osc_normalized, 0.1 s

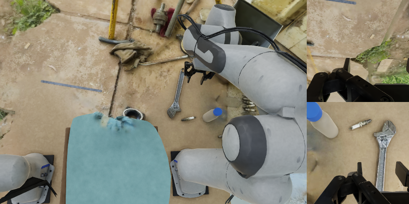R 361 -369 182, -40 5 -92, 15 99 -2, 57. L 348 411 388, 48 0 -88, 2 100 1, 88. Camera 27 -78 1029, 27 -11 -96, -3 -99 11

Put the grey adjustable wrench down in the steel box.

[-0.020, 0.021, -0.066, 0.002, 0.014, -0.012, -0.29, 0.000, 0.000, 0.000, 0.000, 0.000, 0.000, -1.00]
